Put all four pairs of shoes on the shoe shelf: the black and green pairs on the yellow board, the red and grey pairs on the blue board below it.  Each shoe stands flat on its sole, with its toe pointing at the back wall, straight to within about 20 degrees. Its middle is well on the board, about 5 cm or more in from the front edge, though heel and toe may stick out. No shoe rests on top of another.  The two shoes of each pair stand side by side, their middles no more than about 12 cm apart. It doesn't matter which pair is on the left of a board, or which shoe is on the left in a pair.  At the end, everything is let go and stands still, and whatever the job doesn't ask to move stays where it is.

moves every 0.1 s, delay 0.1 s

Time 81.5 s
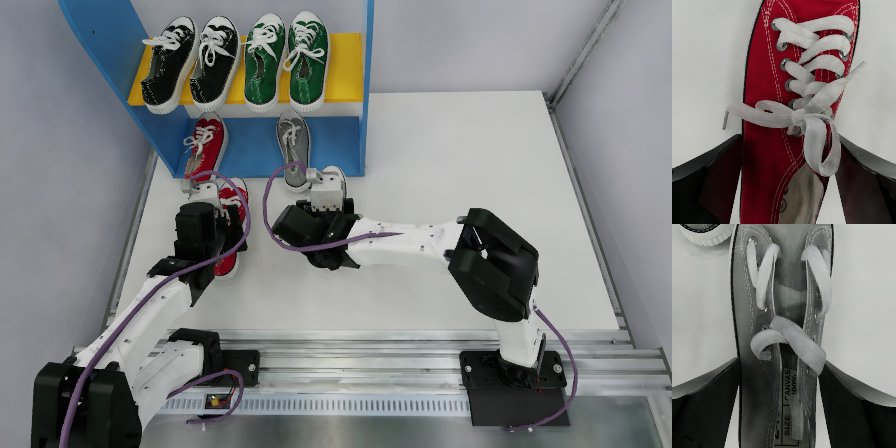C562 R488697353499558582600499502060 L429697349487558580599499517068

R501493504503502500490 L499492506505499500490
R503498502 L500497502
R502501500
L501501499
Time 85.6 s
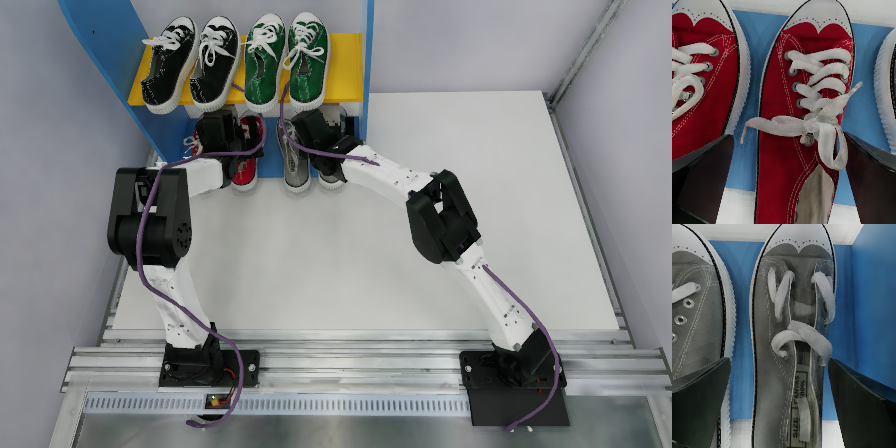C562 R487701413499552585600499502078 L429701411487551585599498516086

R501491498 L500489497501501503500
R501492498501500500500 L500490497
R500491497 L500490491500500501500
R500491497 L500490485498500501500
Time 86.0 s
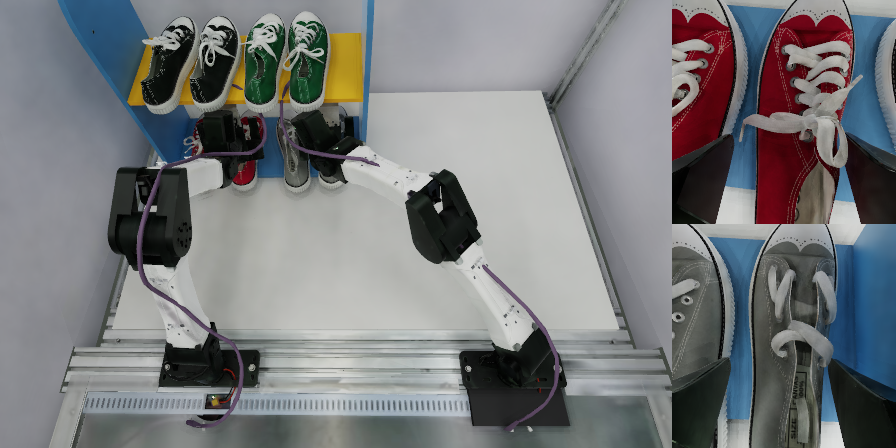C562 R487701413498552585600498503078 L429701411488552585599499515086

R500491492500500502500 L500490477497500501500
R500492487499500502500 L500489471496499500500
R501492479497501501500 L501488467497500500500
R500484475497501502500 L502487467497501499500
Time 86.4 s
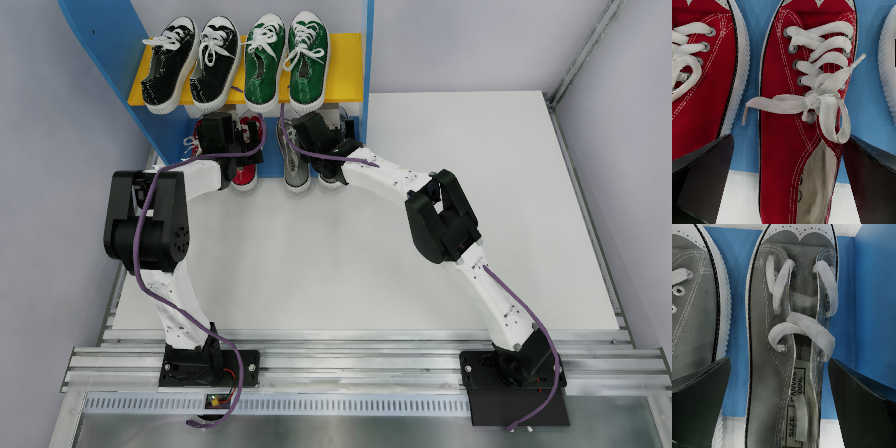C562 R488704411498554584600497504078 L429701406488556582599501514086

R499479469497502503500 L504488463499506499500
R499479465496502502500 L507488459500511499500
R498478459497504503500 L505490446503513499500
R498478455499505503500 L502489437506512499500
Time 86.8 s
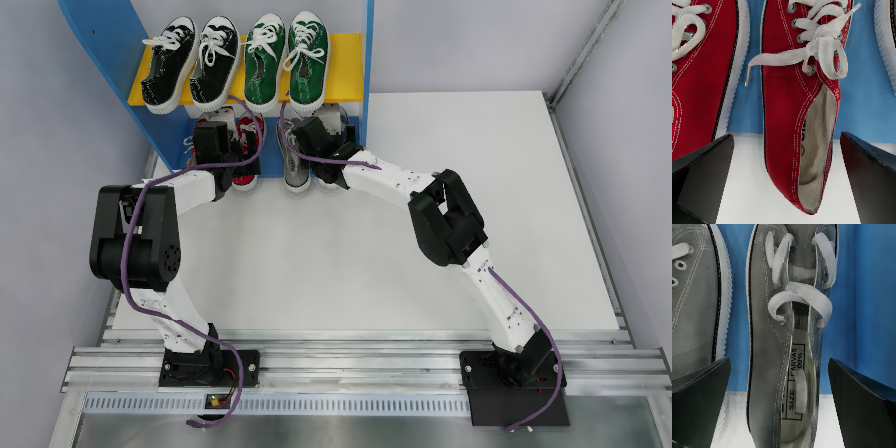C562 R487703404498557582600499504078 L429700394493559581600501508086

R500479443502507503500 L500491423507509500500
R502478435506508504500 L501491416507507500500
R506476424510509502500 L502485414508504500500
R506474419512509503500 L501482415508502499500
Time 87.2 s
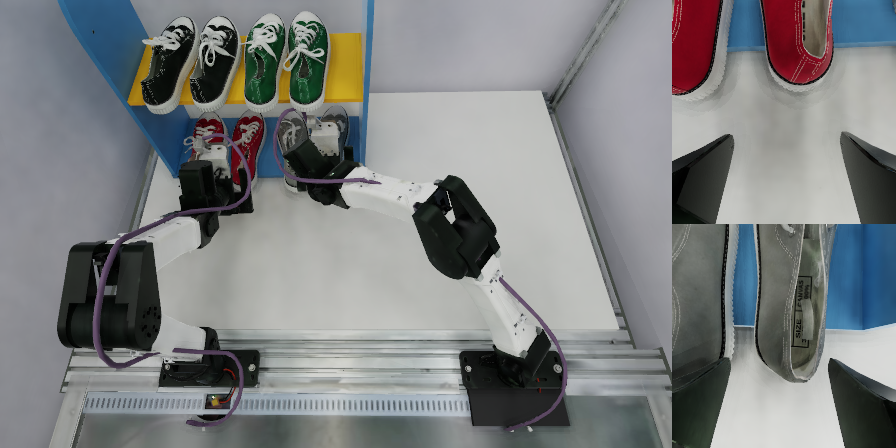C562 R487704387499559580600498503078 L429701370498558582600501501086

R509467417514508502500 L500481423508500499500
R511463418514508501500 L500488429505500499500
R513462428513508500500 L500500443
R513464437512507500500 L500512453495500499500
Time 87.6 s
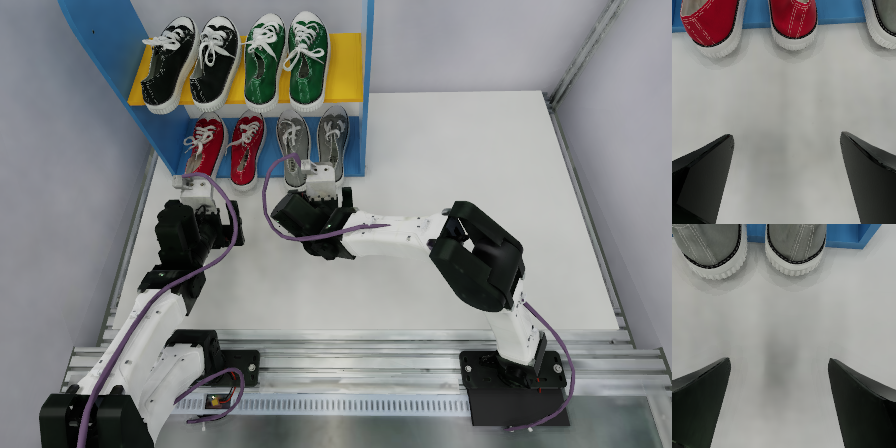C562 R485698356497553585600499504078 L429687348499542591600501501086

R514472454509506499500 L500517472494500499500
R514480466507504498500 L501519484495500499500
R515485483505505498500 L501517492495500499500
R517488493505505497500 L502514495497500499500
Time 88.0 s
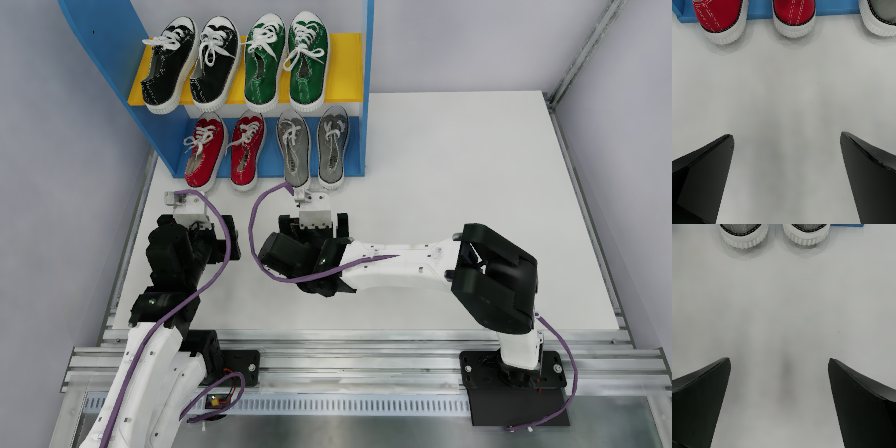C562 R483693343495549587600501505078 L429687342499543590600501501086

R518488498505505497500 L502512496
R517488499505505497500 L502511496
R517488499505504497500 L502511496
R516488499504504497500 L502511496
